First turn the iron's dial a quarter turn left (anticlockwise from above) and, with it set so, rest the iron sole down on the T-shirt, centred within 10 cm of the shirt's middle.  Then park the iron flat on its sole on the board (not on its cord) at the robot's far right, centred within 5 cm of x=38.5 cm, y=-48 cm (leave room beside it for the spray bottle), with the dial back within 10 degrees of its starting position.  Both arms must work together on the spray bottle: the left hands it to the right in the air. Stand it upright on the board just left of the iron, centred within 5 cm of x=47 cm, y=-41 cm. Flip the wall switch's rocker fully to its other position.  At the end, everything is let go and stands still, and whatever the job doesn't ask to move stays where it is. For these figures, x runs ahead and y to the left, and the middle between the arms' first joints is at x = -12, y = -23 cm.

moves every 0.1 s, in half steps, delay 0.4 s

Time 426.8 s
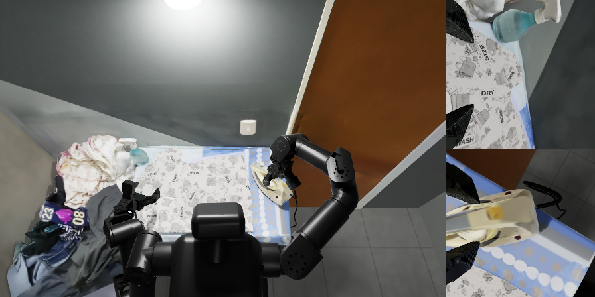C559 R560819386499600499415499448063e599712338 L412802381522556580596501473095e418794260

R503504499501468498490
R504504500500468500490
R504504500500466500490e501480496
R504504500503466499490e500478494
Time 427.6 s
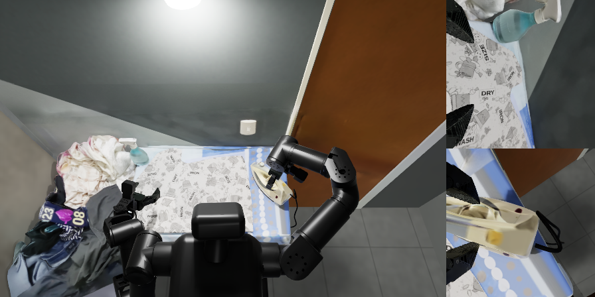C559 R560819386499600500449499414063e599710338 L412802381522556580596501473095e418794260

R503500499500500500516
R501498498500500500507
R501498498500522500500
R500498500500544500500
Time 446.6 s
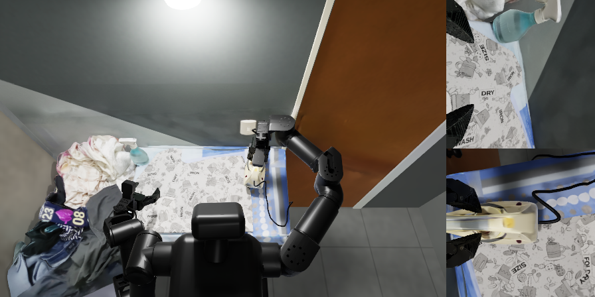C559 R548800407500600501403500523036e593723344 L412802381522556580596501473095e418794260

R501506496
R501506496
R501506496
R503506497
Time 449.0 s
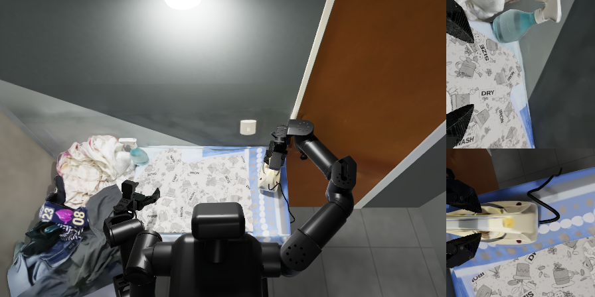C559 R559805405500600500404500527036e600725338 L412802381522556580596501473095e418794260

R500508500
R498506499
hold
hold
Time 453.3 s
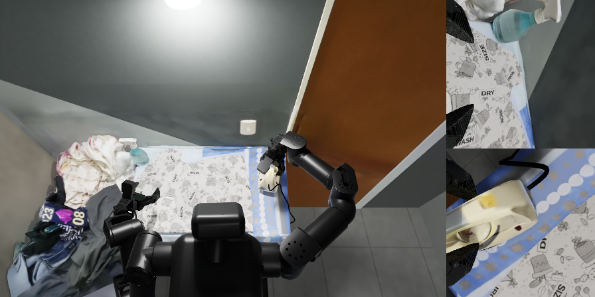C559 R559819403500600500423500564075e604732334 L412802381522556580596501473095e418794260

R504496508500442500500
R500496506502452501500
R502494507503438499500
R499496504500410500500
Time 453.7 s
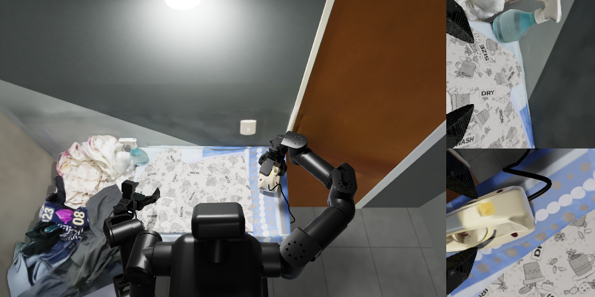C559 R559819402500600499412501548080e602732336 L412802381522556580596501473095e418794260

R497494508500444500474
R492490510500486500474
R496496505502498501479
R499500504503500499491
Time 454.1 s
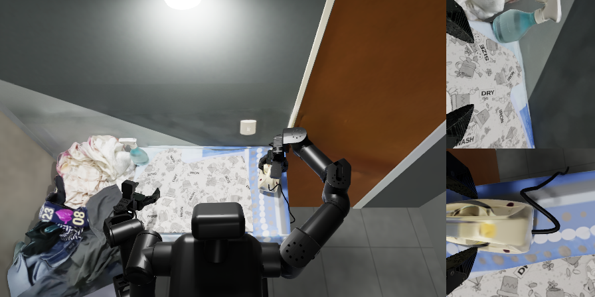C559 R560820401500600499400500497080e597731340 L412802381522556580596501473095e418794260

R500500504501528498492
R500500504500556500492
R503500497500568500492
R504500495500572500490
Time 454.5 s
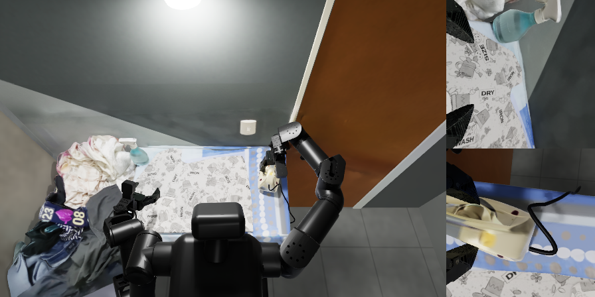C559 R559819402500600500400500491063e594730342 L412802381522556580596501473095e418794260

R504500495500572500490
R504500495500570500490
R504500495500540500490
R502500494500510500490
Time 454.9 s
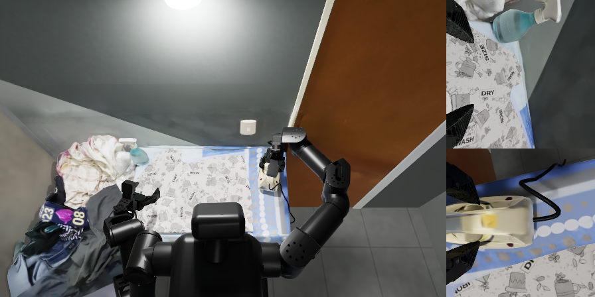C559 R558819403500600500407500538063e600731338 L412802381522556580596501473095e418794260

R501500496498500499518
R501500498498500499518
R500498500500500500516
R500496500500500500507
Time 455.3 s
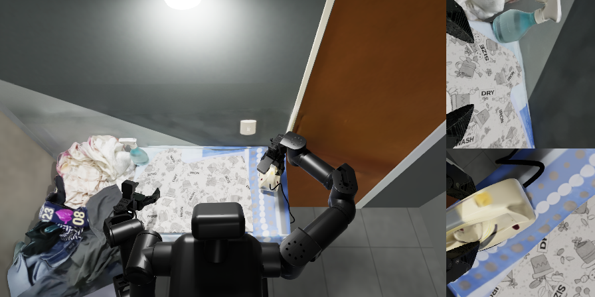C559 R559819403500600500423500564063e604732334 L412802381522556580596501473095e418794260

R500458500500484500516
R500420500500468500515
R502396511504462501512
R503396514504462501506
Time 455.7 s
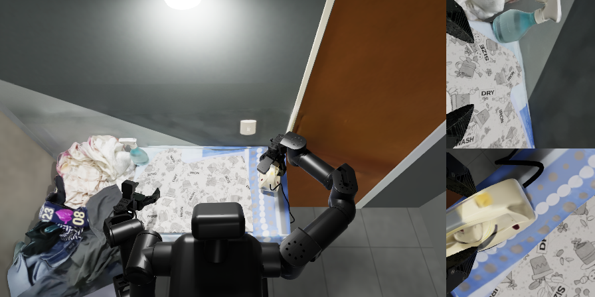C559 R559819403500600499423501564080e604731334 L412802381522556580596501473095e418794260

R502398511502464501500
R500398513502464501500
R498436512504478500500
R498474510504494500500e497480503
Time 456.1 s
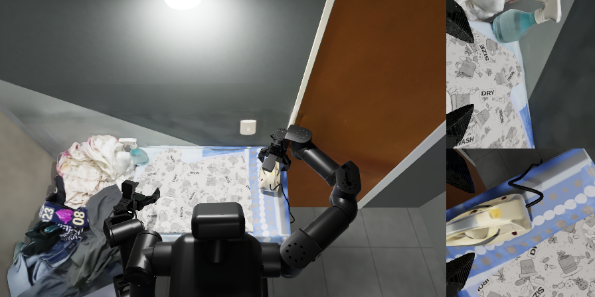C559 R559803401500600498409501541095e604726335 L412802381522556580596501473095e418794260

hold
R501496503
R499496502
hold
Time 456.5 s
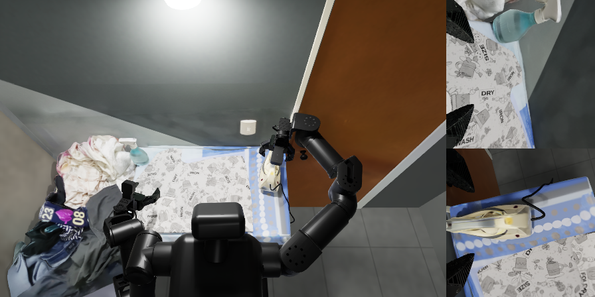C559 R559791402500600499404500526095e602721337 L412802381522556580596501473095e418794260

hold
R498502506503500499500e499500502
R494510517508500496500e496502505
R484520532515498493500e491506507
R475526546521494489500e487508512
R464526557528490489500e484510515
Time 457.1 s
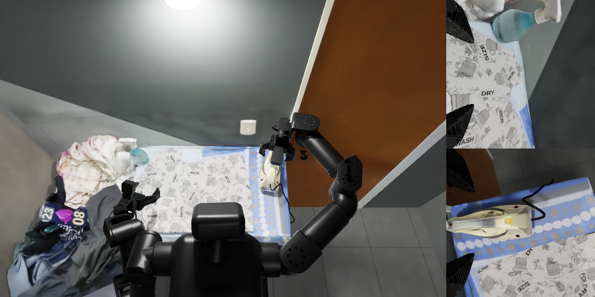C559 R559790403501600500403501526095e602721337 L412802381522556580596501473095e418794260

R453522570535488492500e482512515
R443512579541484494500e482514515
R430500579543482494500e479514516
R421488575542480496500e479514516
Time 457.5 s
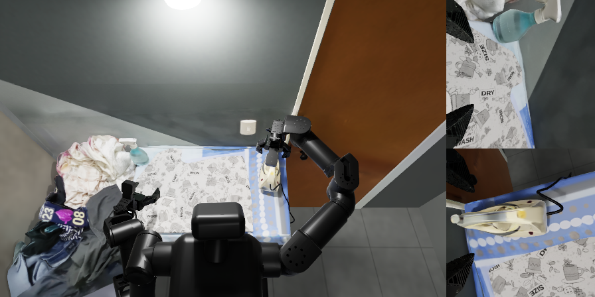C559 R556794413508598517403504524095e599722339 L412802381522556580596501473095e418794260

R416480565539478499500e480514514
R421474552533480502500e483512511
R435476538526482503500e488510508
R456486520516488502500e492506505
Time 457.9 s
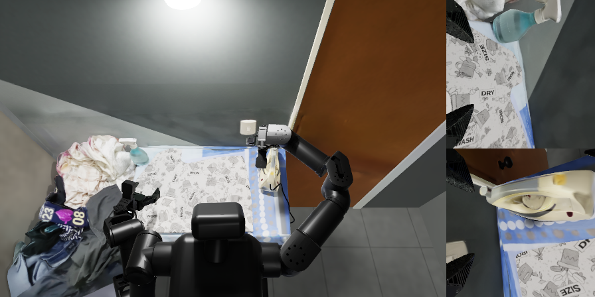C559 R543794431509588547401503513095e596724342 L412802381522556580596501473095e418794260

R483498505504496501500e497504503
R494502498
hold
hold
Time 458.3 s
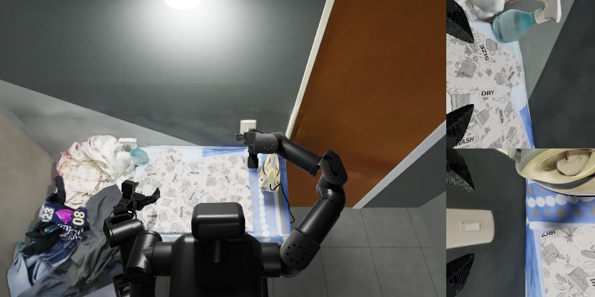C559 R531789440501577564400500502095e593726344 L412802381522556580596501473095e418794260

hold
R499502504500500500460
R500504506500500500460
R501504509500500500460
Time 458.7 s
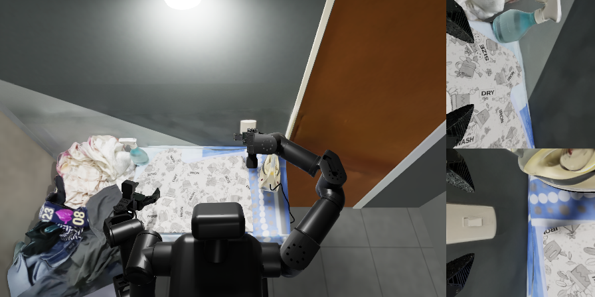C559 R530789440501577564400500501095e593726344 L412802381522556580596501473095e418794260

R501502509500500500460
R501502509501500498460
R501502509501500498460
R501502509500500500462
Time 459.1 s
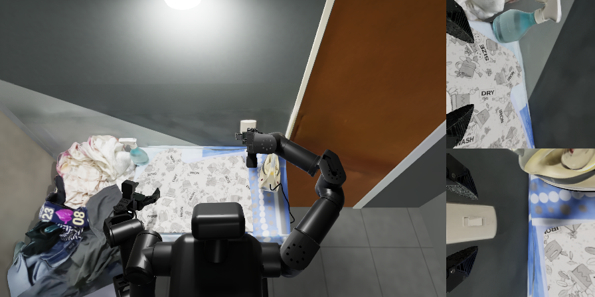C559 R530789441500577564400499501060e592726344 L412802381522556580596501473095e418794260

R501500509500500500477
R503500510501500498491
R501500509
R501500509
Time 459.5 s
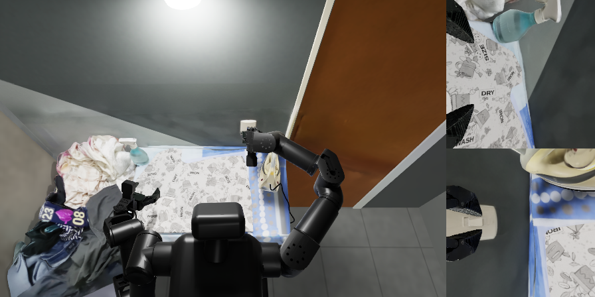C559 R530789442501577564400500501017e591726345 L412802381522556580596501473095e418794260

R501500509
R501500509
R500500511
R502500511
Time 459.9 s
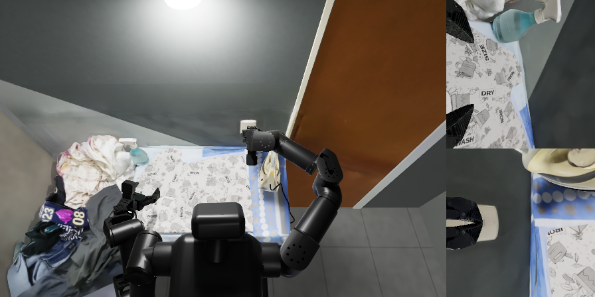C559 R530790444501577564400500501000e590726346 L412802381522556580596501473095e418794260

R503500510
R501500509
R501500509
R501498509
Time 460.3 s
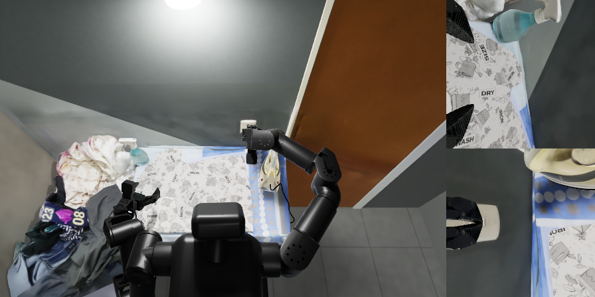C559 R530790445501577564400500501000e589726346 L412802381522556580596501473095e418794260

R501498509
R501498509
R502498507
R501498509
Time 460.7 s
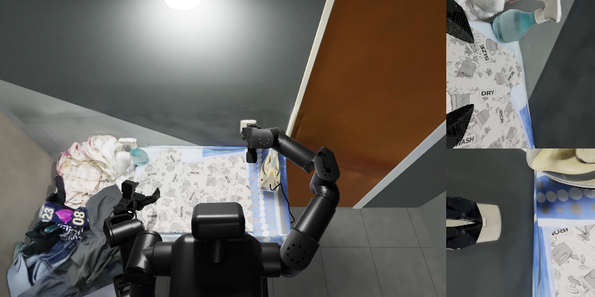C559 R531790447501577564400500501000e588726347 L412802381522556580596501473095e418794260

R502498511
R502498511
R500500500500500500500
R500500500
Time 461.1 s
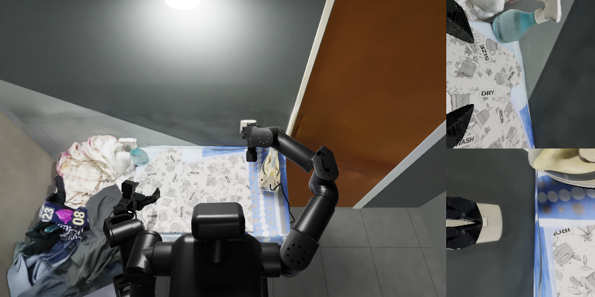C559 R530790448501577564400500501000e587725347 L412802381522556580596501473095e418794260

hold
hold
R502492488
R501482475
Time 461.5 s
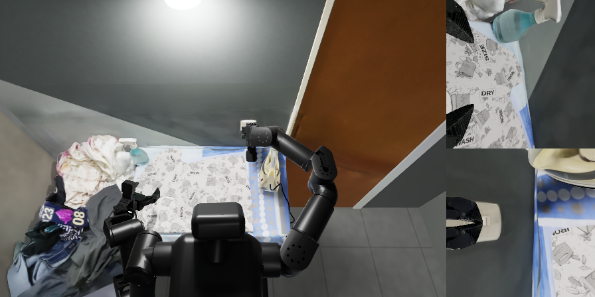C559 R530791448500578563400500500000e586725348 L412802381522556580596501473095e418794260

R499462468500500500540
R501442468500500500540
R502456484502498501540
R501480496502498501540
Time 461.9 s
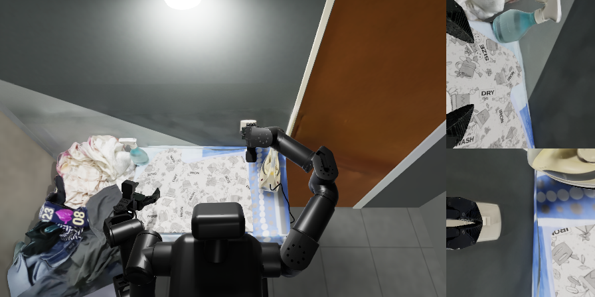C559 R530790446501578563400501501000e588725347 L412802381522556580596501473095e418794260

R503498499500500500540
R500498500500500500540
R500498500500500500533
R500498500500500500521
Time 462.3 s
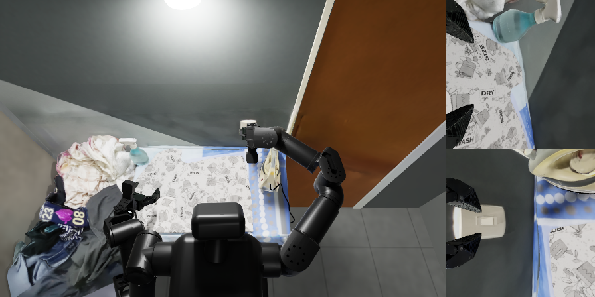C559 R530783442500578563400500500047e591723345 L412802381522556580596501473095e418794260

R500500500500500500510
hold
hold
hold
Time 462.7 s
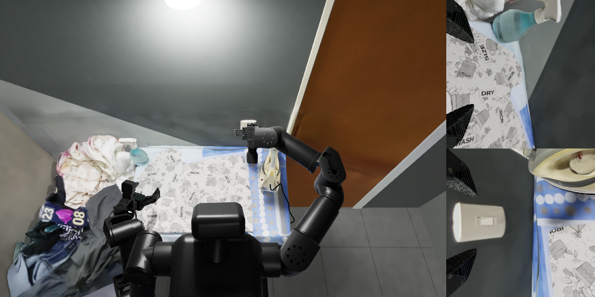C559 R530783442500578563400500500092e591723345 L412802381522556580596501473095e418794260

L499502502e499500502
L498506510500504500500e495500507
L498510523501508498500e488502515
L496514533501510498500e483502524
L494520540501512496500e478502530
L493522548501516496500e475500538
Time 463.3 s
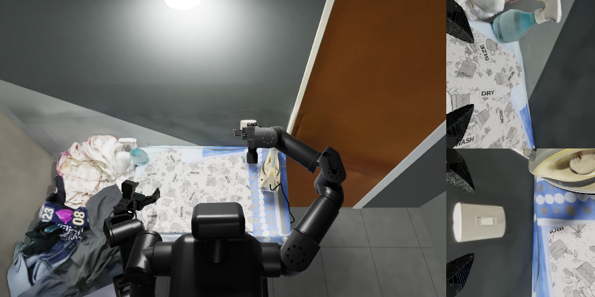C559 R530783442500578563400500500095e591723345 L412803382523556580596501472095e417794261

L487524553501516496500e471500545
L481524557503518497500e468496548
L477524557504518495500e464494551
L469522557502518494500e463490555
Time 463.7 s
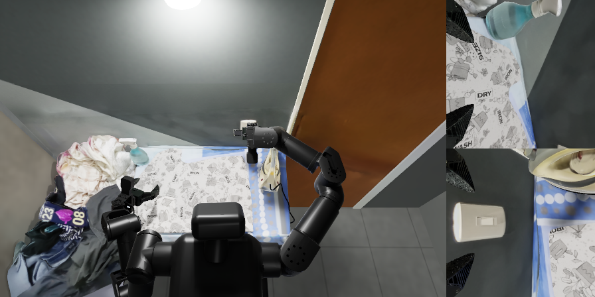C559 R530783442500578563400500500095e591723345 L411806388530555578593499464095e414794265

L464518553502518494500e461486558
L457514552504516495500e461482558
L451510546506516496500e462480556
L447506540506514496500e463476555
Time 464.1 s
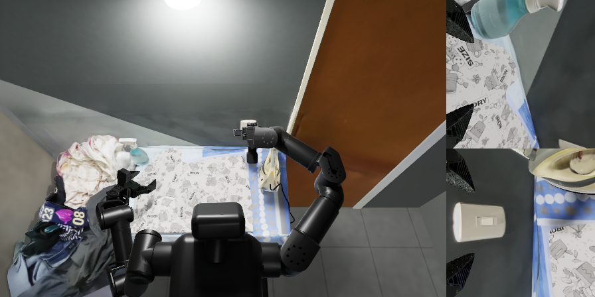C559 R530783442500578563400500500095e591723345 L407811400543552574587497451095e406792276

L440500535506512496500e462472552
L438496528506510496500e462468550
L434490523506508496500e466468547
L434488516506508496500e469468544
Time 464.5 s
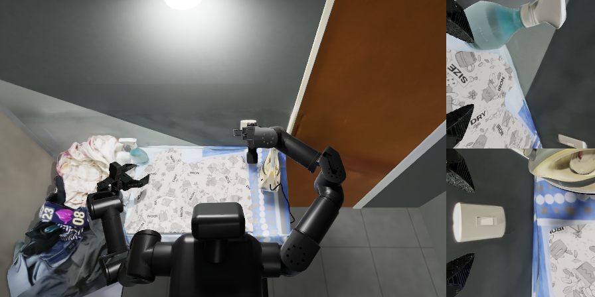C559 R530783442500578563400500500095e591723345 L398814409554547570580497440095e399789287

L436484511508506496500e471468538
L442484506507504498500e474470531
L448486502505502498500e478472526
L455484501505502498500e481474523
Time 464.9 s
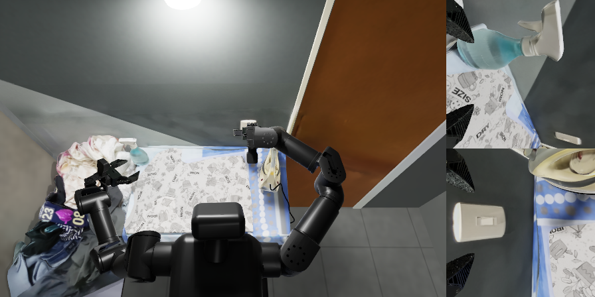C559 R530783442500578563400500500095e591723345 L385812413560543567575497434095e392783296

L462486499e485478518
L473490499504500500500e490484511
L484492498e493492506
L494500498e497496503
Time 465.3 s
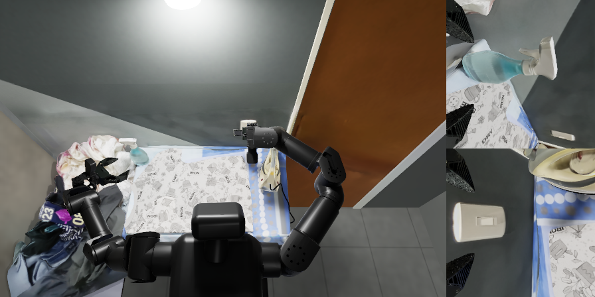C559 R530783442500578563400500500095e591723345 L376810413562539568574499433095e388778301

hold
hold
hold
hold
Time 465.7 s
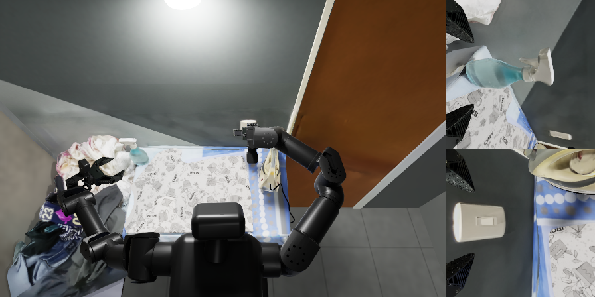C559 R530783442500578563400500500095e591723345 L371808413563537568574500432095e386775303

L518510521
L538522542
L549526546
L547524545
L549524548
L542520541
L539520538
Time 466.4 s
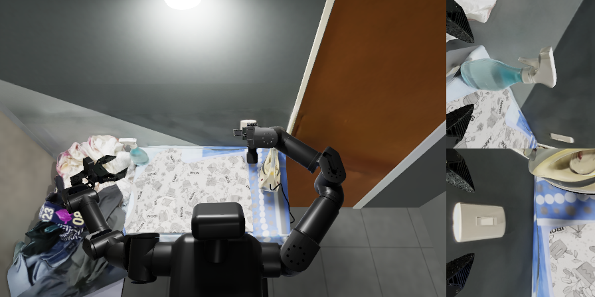C559 R530783442500578563400500500095e591723345 L377811419563537568574500433095e388775307

L537520539
L536518535
L526512527
L517506517
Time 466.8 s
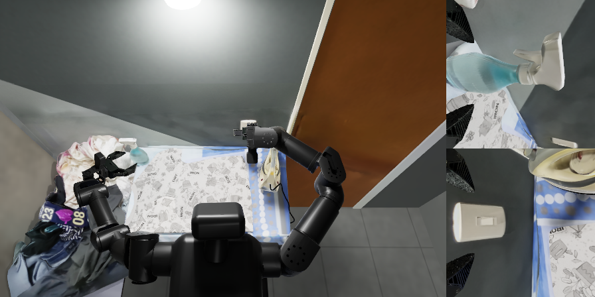C559 R530783442500578563400500500095e591723345 L384816427562537569574500433095e392776313

L514504509
L507504505500502500460
L504504501500502500460
L502500501498500499460
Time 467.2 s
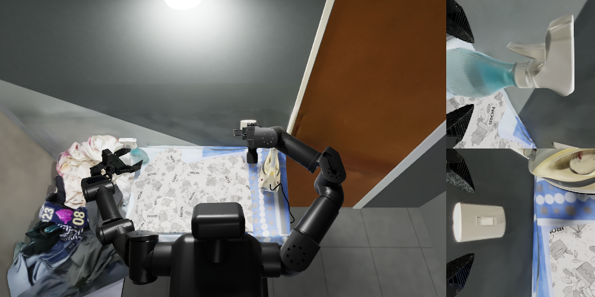C559 R530783442500578563400500500095e591723345 L390819433563537568574500432095e395775318

L500500500499500502460
L501502498499500502460
L501502498500500500460
L500502500500500500460
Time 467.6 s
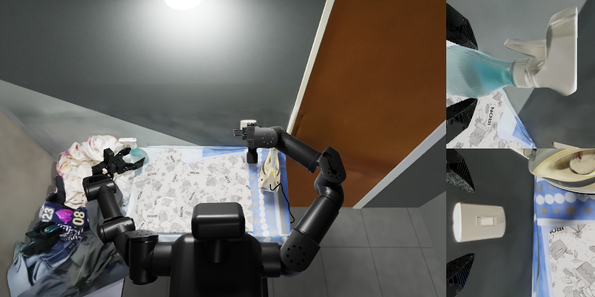C559 R530783442500578563400500500095e591723345 L390819433563537568573500432074e395775319

L499478497
L496454494
L483414483
L471392474
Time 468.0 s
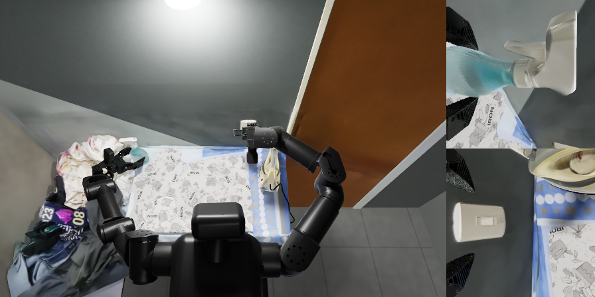C559 R530783442500578563400500500095e591723345 L390819433563537568573500432074e395775318

L478426484
L493470495
hold
L502494501
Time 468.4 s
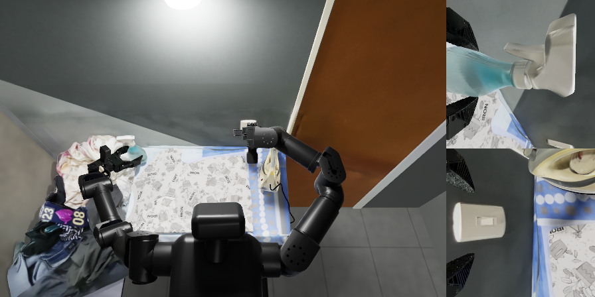C559 R530783442500578563400500500095e591723345 L388806430563538568573499432072e393776314

L502494501
L502494501
L502496501
hold
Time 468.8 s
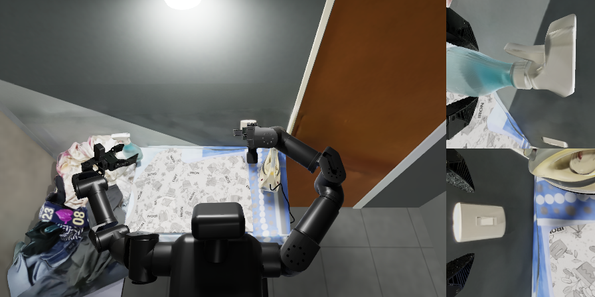C559 R530783442500578563400500500095e591723345 L387803429563538568573500432072e391776312

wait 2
R496498500499502502500e500500500
R481494499498504512500e499502502
R463486497495510524500e500504500
R450478497494516534500e500508500
R438472494490520543500e497510501
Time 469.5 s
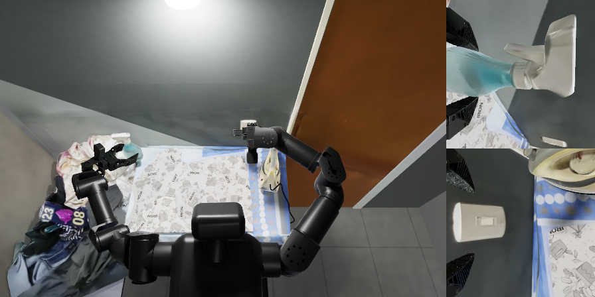C559 R530783442500578563400500501095e591723345 L387802429563538568573500432072e391776312

R433468492486524550500e497514501
R433462492484528556500e497514501
R437460492478532560500e498516499
R448462491472536560500e497518501
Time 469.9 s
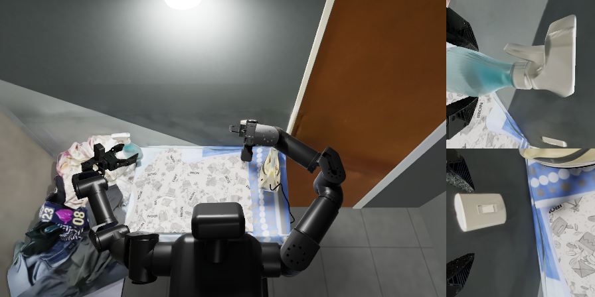C559 R520779441488579560404477513095e591724345 L387802429563538568573500432072e391776312

R457466490465540560500e497518501
R464476482462542556500e497520501
R472486477457542552500e498520499
R476498468452538549500e498520499
